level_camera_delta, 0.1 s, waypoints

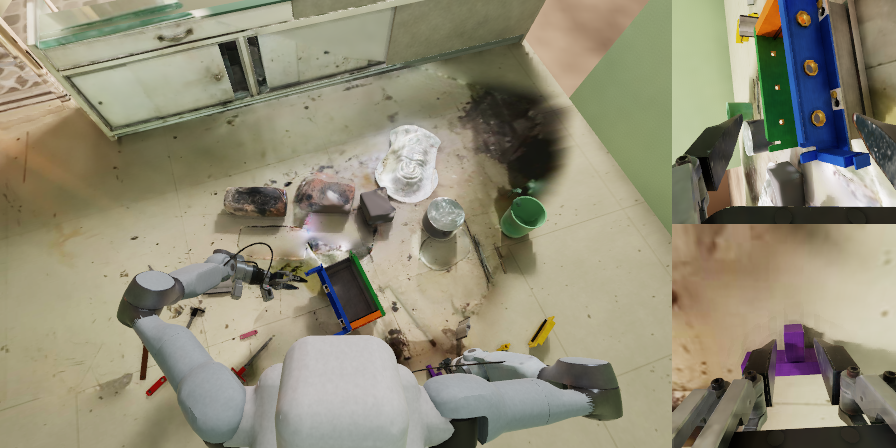R 415 1481 48, -12 99 -5, 40 0 -92, 31. L -101 1307 339, 90 42 -8, -43 90 -6, 85. Camera 1509, 2 91 41, 100 -2 0

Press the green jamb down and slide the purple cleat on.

R497509499501501499501 L499501500501500499501
